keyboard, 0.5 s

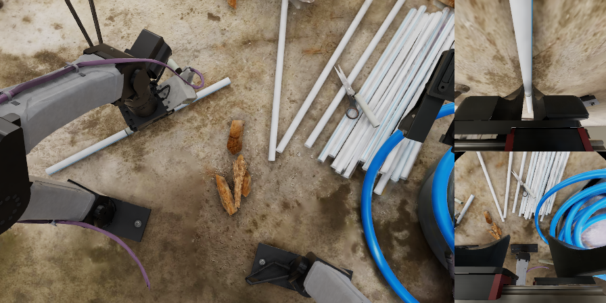R 281 387 99, 15 89 44, 95 0 -31, 87. L -205 683 190, -1 100 -2, 47 -1 -88, 15. Camera 696, 0 98 18, 100 0 0

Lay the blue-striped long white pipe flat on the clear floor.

L> d5 r30 w10 i3 l1 x15
